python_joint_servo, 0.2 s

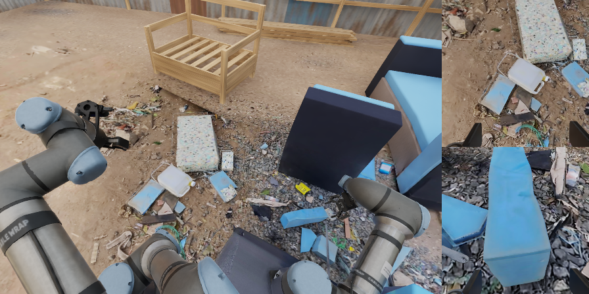R joints -134 -167 -59 -80 119 -148, 450 -740 103, -2 71 -71, 100 6 3, 88. L joints -45 -53 -111 -85 69 42, 374 353 789, 49 -1 -87, -3 -100 0, 88. Camera -112 3 1326, 67 -4 -74, -3 -100 3
right.servo_j([-2.342, -2.917, -1.031, -1.390, 2.082, -2.590])
right.gripper.move(0.088)
left.servo_j([-0.785, -0.917, -1.937, -1.487, 1.210, 0.739])
left.gripper.move(0.088)

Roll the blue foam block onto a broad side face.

right.servo_j([-2.350, -2.933, -1.019, -1.397, 2.088, -2.608])
